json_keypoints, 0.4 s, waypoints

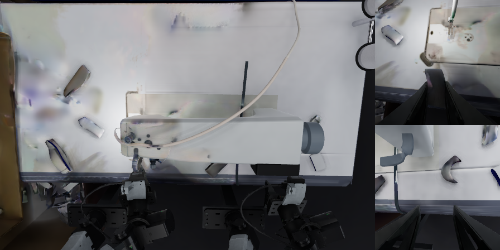R 139 -353 55, 43 10 -90, -1 -99 -11, 59. L 168 77 61, 60 12 -79, 8 -99 -8, 30. Camera 480 -88 857, -19 2 -98, 0 -100 -2
{"right": {"points": [87.5, -364.8, 162.8, 139.5, -313.7, 59.6, 139.0, -392.0, 50.7]}, "left": {"points": [96.1, 63.3, 155.8, 170.2, 52.5, 58.8, 166.1, 102.1, 62.9]}}

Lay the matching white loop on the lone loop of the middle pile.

{"right": {"points": [116.0, -449.6, 176.3, 164.5, -395.1, 73.1, 185.3, -471.7, 73.0]}, "left": {"points": [101.0, -6.3, 172.9, 174.5, -24.7, 76.9, 171.4, 22.9, 77.2]}}
